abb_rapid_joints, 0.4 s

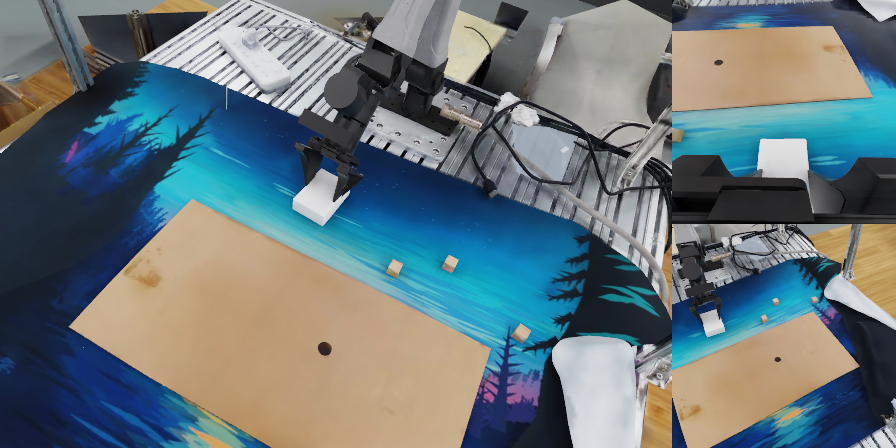R joints -9 88 32 12 -4 -4, 337 -46 21, 72 -5 -70, -6 -100 0, 56. Camera 855 199 680, -57 -23 -79, -49 86 10
MoveAbsJ [-9.0,88.1,31.8,11.8,-3.7,-4.2], vmax, fine, tool0;
g_MoveTo 55.7;

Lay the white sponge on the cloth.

MoveAbsJ [-9.2,88.1,31.8,11.9,-4.0,-4.3], vmax, fine, tool0;
g_MoveTo 21.0;
